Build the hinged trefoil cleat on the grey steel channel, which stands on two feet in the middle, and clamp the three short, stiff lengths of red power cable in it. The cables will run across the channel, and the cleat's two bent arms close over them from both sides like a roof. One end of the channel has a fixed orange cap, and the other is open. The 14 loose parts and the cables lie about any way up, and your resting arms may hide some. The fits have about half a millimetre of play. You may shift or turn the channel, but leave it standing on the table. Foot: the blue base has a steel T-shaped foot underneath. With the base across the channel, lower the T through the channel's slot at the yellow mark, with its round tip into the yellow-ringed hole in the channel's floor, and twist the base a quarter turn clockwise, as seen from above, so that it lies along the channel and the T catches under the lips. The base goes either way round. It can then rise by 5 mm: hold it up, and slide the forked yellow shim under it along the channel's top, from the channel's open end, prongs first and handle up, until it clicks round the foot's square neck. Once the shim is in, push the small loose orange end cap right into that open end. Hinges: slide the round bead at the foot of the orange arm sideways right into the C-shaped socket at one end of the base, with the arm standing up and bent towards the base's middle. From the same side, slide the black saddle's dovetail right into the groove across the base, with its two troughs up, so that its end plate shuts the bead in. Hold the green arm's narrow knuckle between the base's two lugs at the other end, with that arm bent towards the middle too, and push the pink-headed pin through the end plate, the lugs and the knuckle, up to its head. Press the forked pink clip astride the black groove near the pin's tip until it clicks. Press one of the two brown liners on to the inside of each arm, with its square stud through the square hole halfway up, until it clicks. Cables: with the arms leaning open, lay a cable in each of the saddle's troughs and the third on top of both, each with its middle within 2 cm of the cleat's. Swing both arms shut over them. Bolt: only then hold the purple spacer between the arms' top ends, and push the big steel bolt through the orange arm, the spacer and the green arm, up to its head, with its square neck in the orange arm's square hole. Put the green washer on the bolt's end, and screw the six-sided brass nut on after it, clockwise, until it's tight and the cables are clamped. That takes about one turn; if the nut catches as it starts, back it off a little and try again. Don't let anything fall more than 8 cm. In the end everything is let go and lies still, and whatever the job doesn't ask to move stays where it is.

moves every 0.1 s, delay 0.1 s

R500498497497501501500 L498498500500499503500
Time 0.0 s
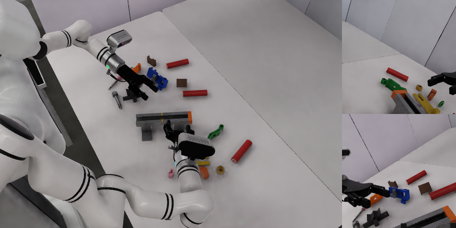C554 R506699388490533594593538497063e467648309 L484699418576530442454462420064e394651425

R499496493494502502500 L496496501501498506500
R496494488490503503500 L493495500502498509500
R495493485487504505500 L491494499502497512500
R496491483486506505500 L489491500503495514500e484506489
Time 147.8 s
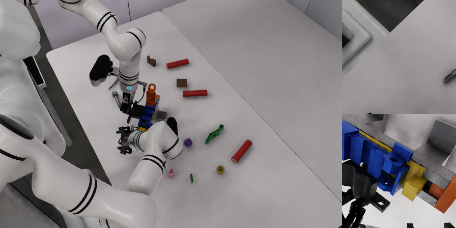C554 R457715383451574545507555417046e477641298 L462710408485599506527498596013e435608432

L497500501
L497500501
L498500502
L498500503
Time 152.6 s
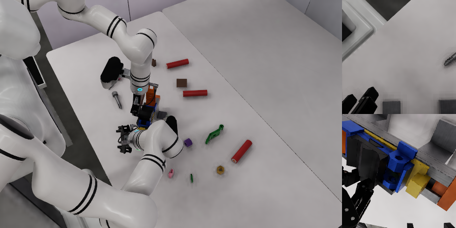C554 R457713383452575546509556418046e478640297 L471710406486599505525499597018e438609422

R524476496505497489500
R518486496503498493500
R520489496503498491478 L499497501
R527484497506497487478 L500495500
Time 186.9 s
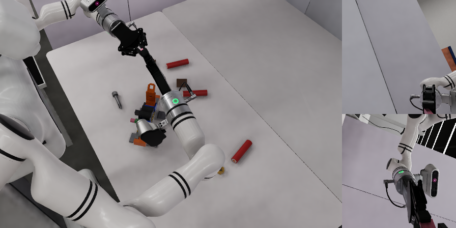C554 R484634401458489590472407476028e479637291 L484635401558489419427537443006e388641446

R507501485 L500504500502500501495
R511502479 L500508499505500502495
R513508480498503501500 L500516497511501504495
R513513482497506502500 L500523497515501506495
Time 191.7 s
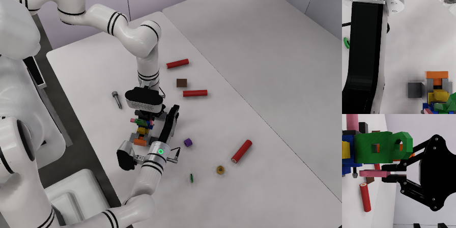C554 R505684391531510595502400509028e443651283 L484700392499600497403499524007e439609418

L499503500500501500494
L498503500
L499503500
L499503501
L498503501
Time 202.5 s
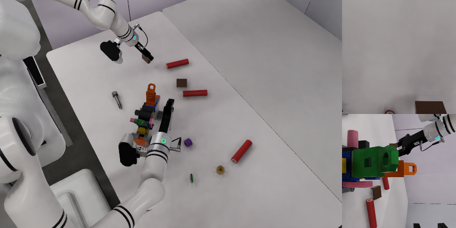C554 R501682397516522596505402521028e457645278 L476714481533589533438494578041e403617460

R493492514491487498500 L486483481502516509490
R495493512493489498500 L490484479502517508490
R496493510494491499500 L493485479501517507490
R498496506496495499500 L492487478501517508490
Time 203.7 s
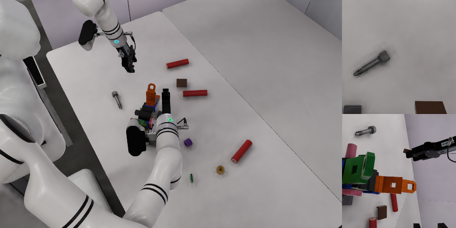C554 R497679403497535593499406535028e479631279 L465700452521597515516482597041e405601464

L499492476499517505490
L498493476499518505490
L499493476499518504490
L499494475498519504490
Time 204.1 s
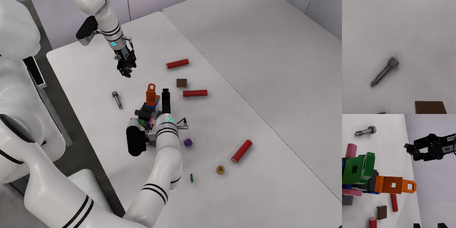C554 R497679403497535593499406535028e479631279 L464697441516598508545485588041e409598462

L500494474498519504490
L502494475498518503490
L502495475498518503490e510504493
L502496476498518503490e510505493
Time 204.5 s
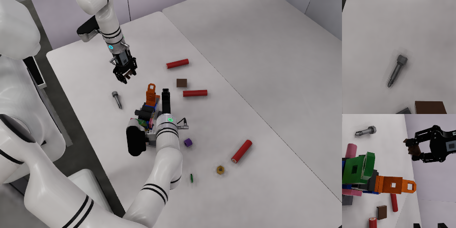C554 R497679403497535593499406535028e479631279 L464695431512599502569491572041e413597460

L501497475497518503490
L503497475497518503490
L503497475497518502490
L504497474497518502490
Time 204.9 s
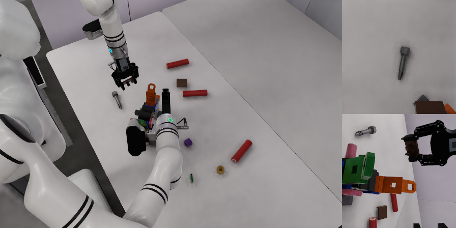C554 R497679403497535593499406535028e479631279 L464694421507600495587496550041e418598457

L504498475497518502490
L506499474496518501490
L505500474496518501490
L506500475496518501490
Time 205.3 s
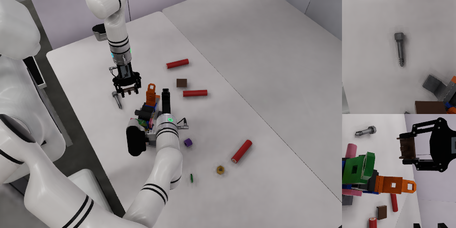C554 R497679403497535593499406535028e479631279 L466693413503599489596500528041e422599453

L507500474496518501490
L508502474495518500490
L509503473495518500490e512512482
L510504477496515500490
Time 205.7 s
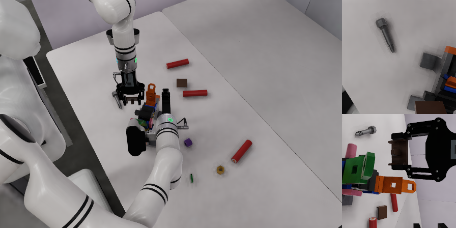C554 R497679403497535593499406535028e479631279 L469694403499599483600501500041e427602447

L509506480496513500490
L507505484497510500490
L504502490498505500490
L505502492499504500490
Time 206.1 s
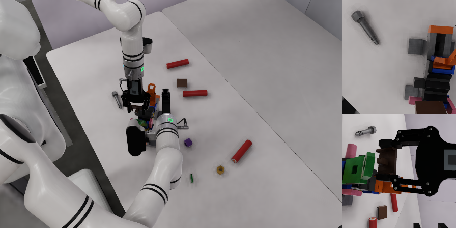C554 R497679403497535593499406535028e479631279 L472696396496598479598500483041e431605440

L506504494499504500490
L506503493499503500490
L505503494499503500490
L505503494499503500490
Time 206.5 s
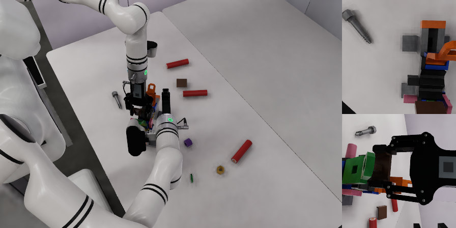C554 R497679403497535593499406535028e479631279 L475697394495597478597500477041e433606437

L504503494499503500490
L504502495499503500490
L503501497
L501500498
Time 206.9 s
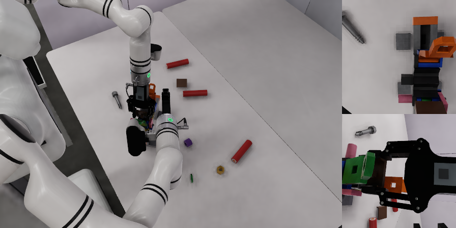C554 R497679403497535593499406535028e479631279 L476698393494597477596499474041e434607434

hold
hold
L499500496
L498501493500501499490
L499501494
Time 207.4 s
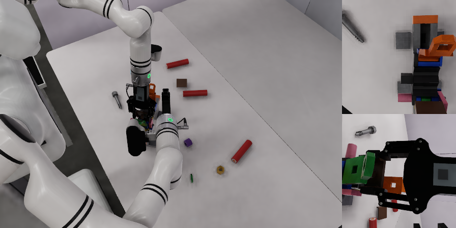C554 R497679403497535593499406535028e479631279 L476698392494597477596499474041e434607433

L499501497
L499502497
L499502496
L499502496
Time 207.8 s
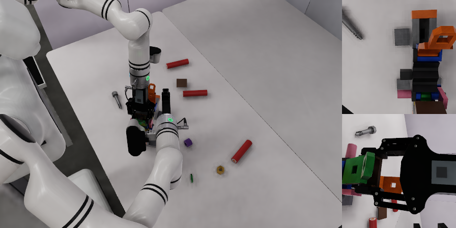C554 R497679403497535593499406535028e479631279 L476699390495597477596499473041e434607433

L499501497
hold
hold
hold
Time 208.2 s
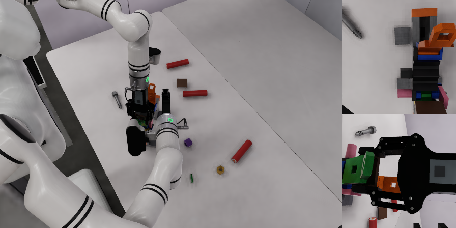C554 R497679403497535593499406535028e479631279 L476699390495597477596499473041e434608433

L499501496
L498502494
L498502494
L498501494
L498501495
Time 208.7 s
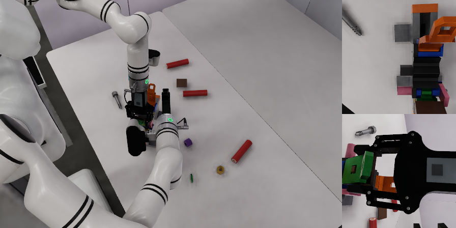C554 R497679403497535593499406535028e479631279 L475700388495597477596499473041e434608433

L498501495
L499501495
L499501497
L499500498
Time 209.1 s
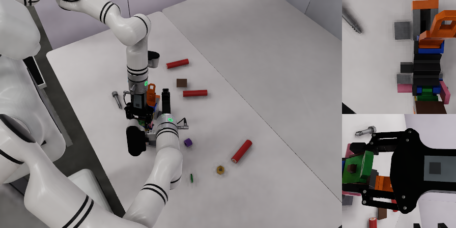C554 R497679403497535593499406535028e479631279 L475700387495597477596499473041e435608432

L499500498
L499500498
L499500498
L499500498
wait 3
L500500499501500500514
L500500499501500500506
hold
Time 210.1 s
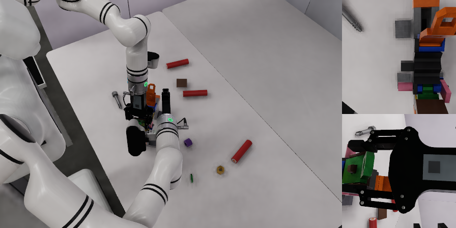C554 R497679403497535593499406535028e479631279 L474700385494597477596499473049e435608432

L502500504
L502500504
L501500503
L501500502
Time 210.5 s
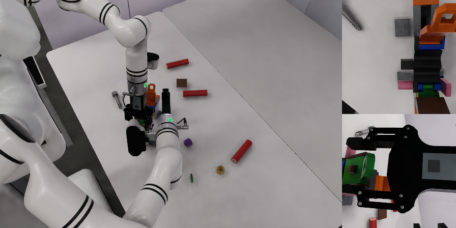C554 R497679403497535593499406535028e479631279 L474700385495597477596499473047e435608432

hold
hold
L500496501
L501493502
L501484504
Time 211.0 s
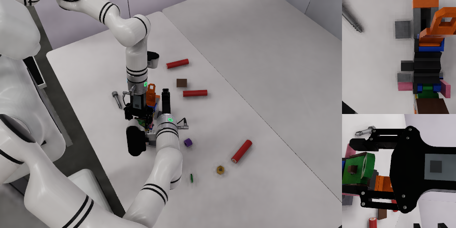C554 R497679403497535593499406535028e479631279 L475699386495597478596499473047e435607432

L501476505
L505466509501496499500
L507460513502492498500
L510462519504488496500
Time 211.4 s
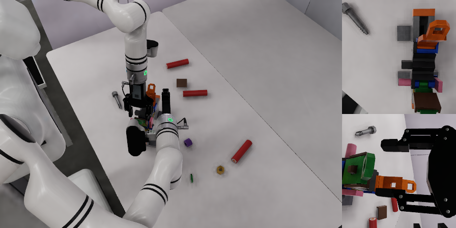C554 R497679403497535593499406535028e479631279 L475688389496598479597499477047e434601435

L512465524506485495500
L513472526506484494500
L514478526505483494500
L513486526504483494500e492495512
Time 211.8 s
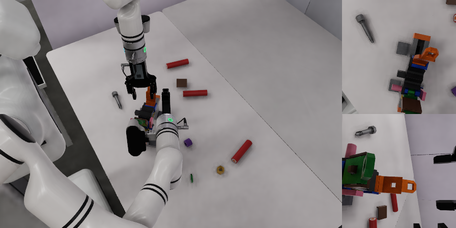C554 R497679403497535593499406535028e479631279 L481675400508599487600492504047e432592441

L513489526504483494500e492498511
L511495526503483494500
L512497525503483493500
L512501525502483493500
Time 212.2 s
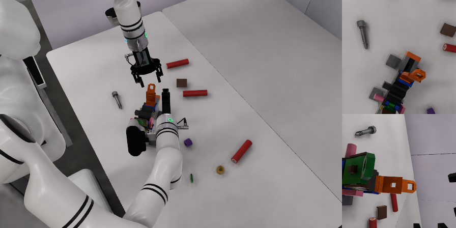C554 R497679403497535593499406535028e479631279 L486671409518598495595483526047e429591445

L512503525502484493500
L511506526502483492500
L511508525501483492500
L511512525500484492500
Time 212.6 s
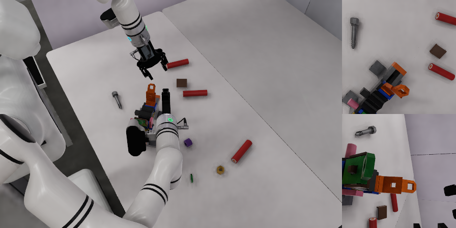C554 R497679403497535593499406535028e479631279 L492673420531595505580471552047e425592450

L511514525500484491500
L510518524500485491500
L511520523499485491500
L510524521498485491500
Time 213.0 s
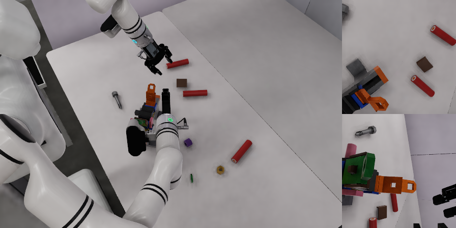C554 R497679403497535593499406535028e479631279 L497679432542590514560461570047e422598453

L509527520498486491500
L504520511499492495500
L504521511499493496500
L508526515498489493500
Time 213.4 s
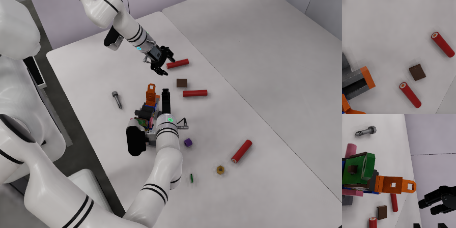C554 R497679403497535593499406535028e479631279 L501687439549585520543457579047e419606453

L504528514498490494500e491530497
L504529510498493494500e490531495
L504530509497493495500
L501529508498494496500
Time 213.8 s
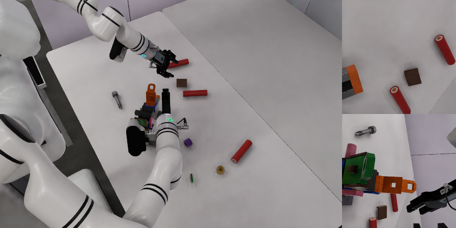C554 R497679403497535593499406535028e479631279 L504698445554581525528455585047e416616452

L502522505498495497500
L501519502498497498500
L501515501499498498500
L499514501
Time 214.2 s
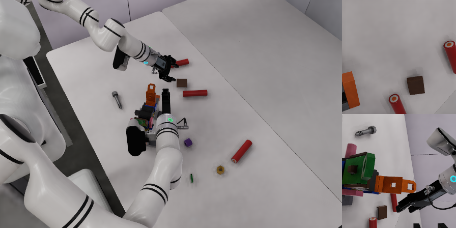C554 R497679403497535593499406535028e479631279 L505706447556578526521455587047e415622450

L500512500499499500500
L500510500
L500509499499499499500
L500509500
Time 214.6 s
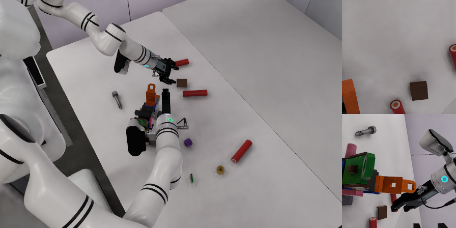C554 R497679403497535593499406535028e479631279 L505709448557578527520456587047e415624448

L499509500500499500500
L499507500
L499504498
L499502499
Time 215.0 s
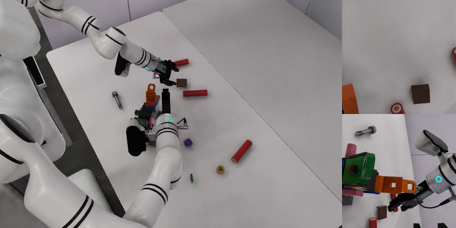C554 R497679403497535593499406535028e479631279 L505711448557578527519455587047e414626447

L499502499
L499502499
L499502499
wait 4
L503508504
L505516508500499500500
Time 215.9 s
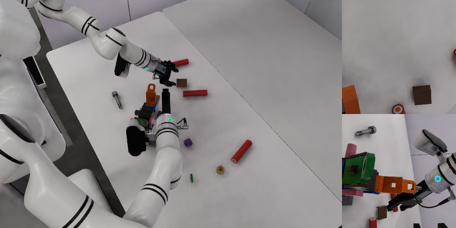C554 R497679403497535593499406535028e479631279 L506713449557578527519456588047e415627446

L506519508501499501500
L508518505
L508514503
L507511502
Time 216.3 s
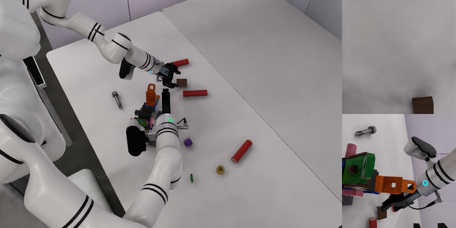C554 R497679403497535593499406535028e479631279 L508720453556578529518455587047e417629442

L507508501
L506507500
L505506500
L504504500
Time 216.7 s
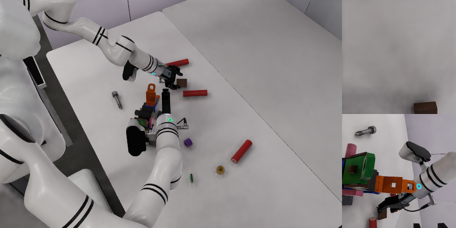C554 R497679403497535593499406535028e479631279 L510723454555578529518455587047e419630438

L504503500500500500492
L505504500500499500492
L505503499500500500495
L504502497500501500493
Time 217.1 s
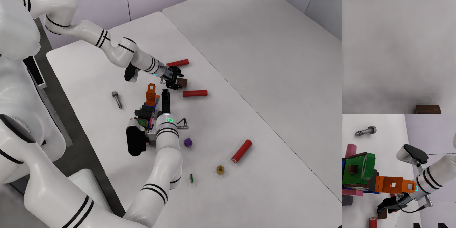C554 R497679403497535593499406535028e479631279 L511726455555578529518455587039e421630434

L502501499500500500494
L502500499499500500485
L502499499499500500488
L501499499500500500490
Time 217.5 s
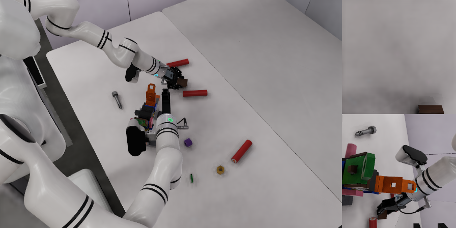C554 R497679403497535593499406535028e479631279 L512726455555578529518455588033e422630433

L501499499500500500490
L501499499500500500490
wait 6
L499492500
L499485500
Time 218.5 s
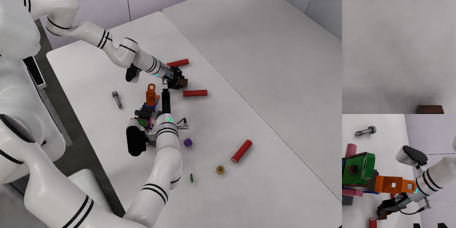C554 R497679403497535593499406535028e479631279 L512725454555579528518456588033e422630434

L491484506500496501490
L483487507499491502490
L474493505497487502490
L467497505496484503490
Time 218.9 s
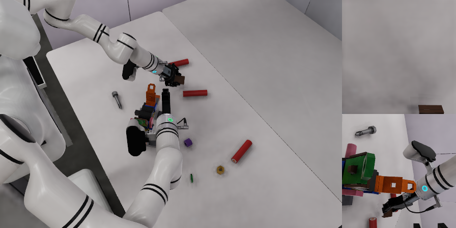C554 R497679403497535593499406535028e479631279 L506719453550581532509459591033e419628440

L462500505496483504490
L463500504497483503490
L463501504498482503490
L463501503498482503490
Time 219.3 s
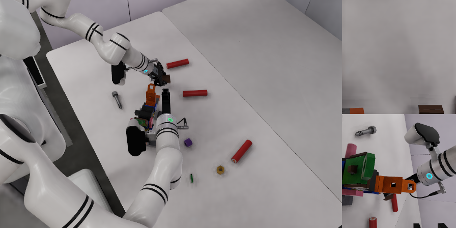C554 R497679403497535593499406535028e479631279 L492719454539584538489463592033e416629443

L463501501498482503490
L463501500498482503490
L463501500499482502490
L463501500499482502490
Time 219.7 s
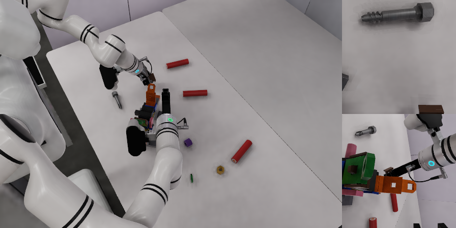C554 R497679403497535593499406535028e479631279 L477719455524586544465465587033e413632443

L463501500500483502490
L463501500501482502490
L463502499501482502490
L464501499501482502490
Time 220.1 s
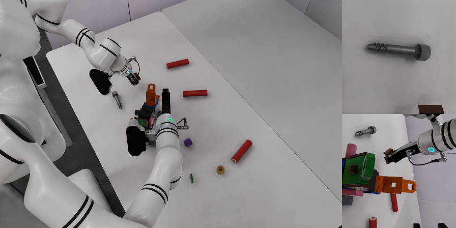C554 R497679403497535593499406535028e479631279 L460719455508586550442463572033e411635441

L463501500502482501490e497503499
L463501500503482501490e497502500
L463500501503483502490
L463500500504483501490
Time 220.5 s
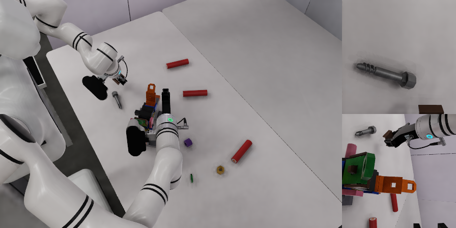C554 R497679403497535593499406535028e479631279 L445719456492584553425460552033e409637440

L463501499504483501490
L463501499504482501490
L463501499505482500490
L466501500506485501490e497502500
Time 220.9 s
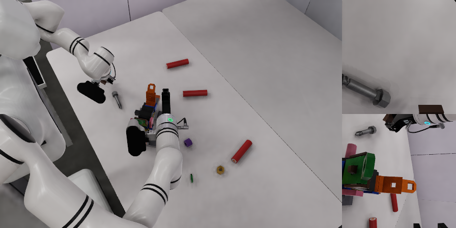C554 R497679403497535593499406535028e479631279 L430719456478580555414458528033e407640438

L478501499503491501490e502497503
L484499502503493501490
L482500504504491500490
L483502501503493500490
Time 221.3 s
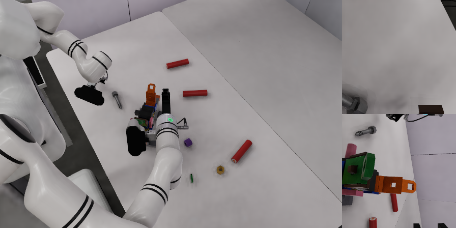C554 R497679403497535593499406535028e479631279 L423719455471578556411456516033e406640438

L489506500502496501490
L494509500e504498499
L496508500501498500490e505497501
L499506502
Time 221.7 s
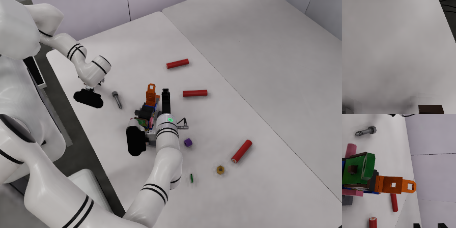C554 R497679403497535593499406535028e479631279 L418722455467576556411455509033e406641437

L500506503
L500507500
L500506500
L500506500
